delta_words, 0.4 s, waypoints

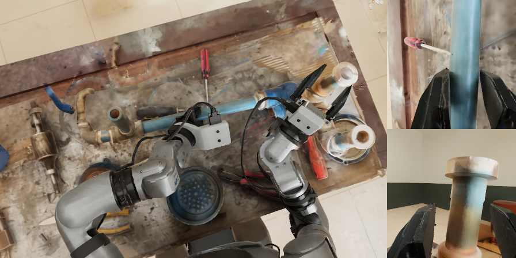R 258 567 209, 57 -40 72, 78 -1 -62, 51. L 12 708 173, 33 71 62, 18 60 -78, 29. Camera 761, 0 98 20, 100 0 0

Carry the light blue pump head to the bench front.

R right 1 up 3 tipaway 1 close 51 L right 7 up 2 near 2 cw 1 tipright 1 close 29
